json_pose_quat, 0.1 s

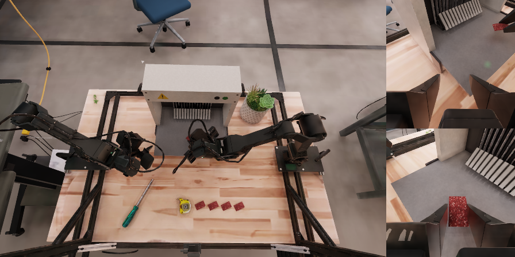R 53 9 126, 53 57 -62, 73 -68 1, 25. L 26 205 136, 58 -50 -65, -65 -76 0, 42. Camera -257 7 932, 41 0 -91, 1 -100 1
{"right": {"position": [0.053, 0.009, 0.126], "rotation": [0.172, -0.825, -0.362, -0.399], "gripper": 0.025}, "left": {"position": [0.026, 0.205, 0.136], "rotation": [0.146, 0.850, -0.317, 0.394], "gripper": 0.042}}

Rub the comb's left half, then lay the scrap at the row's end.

{"right": {"position": [0.029, -0.018, 0.122], "rotation": [0.191, -0.803, -0.410, -0.387], "gripper": 0.000}, "left": {"rotation": [0.145, 0.851, -0.317, 0.394], "gripper": 0.043}}
